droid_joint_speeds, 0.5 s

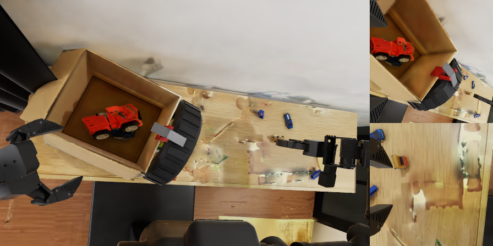R joints -106 -91 99 -92 41 -87 42, 330 -437 128, 13 17 -98, -5 98 17, 64. L joints -74 123 -31 -133 77 51 -73, 249 302 394, 28 -57 -77, -90 -44 0, 108. Camera 277 230 1019, 9 -27 -96, 8 -96 28

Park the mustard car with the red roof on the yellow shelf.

[-0.09, -0.15, -0.12, -0.47, 1.35, -0.04, -1.13, 0.41, 0.00, 0.00, 0.00, 0.00, 0.00, 0.00, 0.00, 0.00]
